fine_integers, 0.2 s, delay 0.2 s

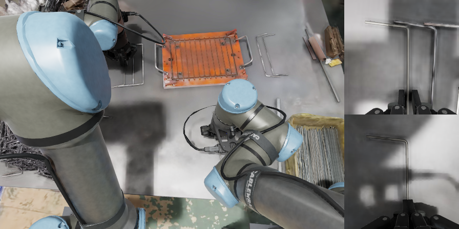R 337 -105 10, 2 0 -100, -17 99 0, 2. L 614 262 15, -3 0 -100, 16 -99 -1, 14. Camera 78 4 750, 40 6 -91, 8 -100 -3
33686,-10454,1044,-2607,31085,-37,223,61404,26153,1527,-31271,-2516,402,1365

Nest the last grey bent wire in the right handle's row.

33800,-10514,5690,-2605,31092,-47,21,61369,26155,6226,-31283,-2519,370,2189
